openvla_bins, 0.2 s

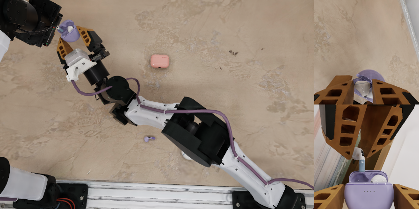R -216 -175 679, -52 -84 -18, 85 -47 -24, 49. L -250 -188 640, -1 -18 98, 47 -87 -15, 15. Camera 802, 1 -31 -95

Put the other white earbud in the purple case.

128 128 128 128 128 128 115 130 130 132 128 128 128 32
